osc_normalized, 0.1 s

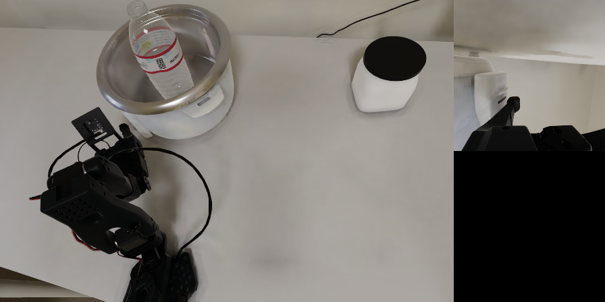R 208 152 62, 80 56 -23, -58 81 -7, 98. Camera -8 -183 473, 43 24 -87, 19 -97 -17

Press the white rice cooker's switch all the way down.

[0.000, 0.000, -0.002, 0.001, -0.002, -0.008, -0.71]
